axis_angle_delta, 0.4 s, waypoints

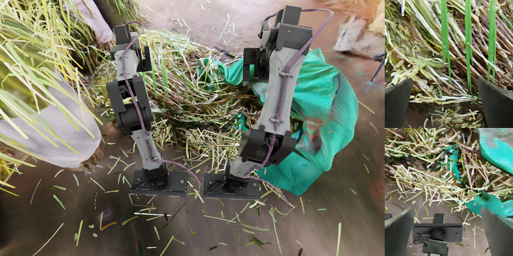R 279 -195 434, 47 0 -88, 0 -100 0, 87. L 461 283 282, 64 12 -76, 18 -98 1, 86. Camera -193 10 959, 48 2 -88, 4 -100 0

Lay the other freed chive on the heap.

right position: 0.0 0.0 0.0; rotation: -0.06 -0.74 0.66 0.2
left position: -1.1 0.1 0.5; rotation: 0.62 -0.12 0.78 0.1; gripper: 8.7
